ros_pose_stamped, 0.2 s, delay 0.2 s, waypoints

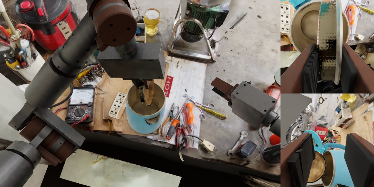R 492 -105 293, 74 61 -28, -1 -41 -91, 30. L 497 113 306, -3 -23 -97, -18 -96 23, 19. Camera 235 121 790, 43 0 -90, 0 -100 0
right_pose: {position: {x: 0.4918, y: -0.1051, z: 0.2930}, orientation: {x: -0.767, y: 0.225, z: -0.340, w: 0.495}}
right_gripper: {position: 0.0298}
left_pose: {position: {x: 0.4965, y: 0.1133, z: 0.3056}, orientation: {x: 0.989, y: -0.091, z: -0.004, w: 0.117}}
left_gripper: {position: 0.0195}

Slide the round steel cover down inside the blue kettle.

right_pose: {position: {x: 0.4896, y: -0.1021, z: 0.2938}, orientation: {x: -0.768, y: 0.223, z: -0.338, w: 0.496}}
right_gripper: {position: 0.0300}
left_pose: {position: {x: 0.4961, y: 0.1060, z: 0.2312}, orientation: {x: 0.993, y: -0.091, z: -0.004, w: 0.074}}
left_gripper: {position: 0.0000}
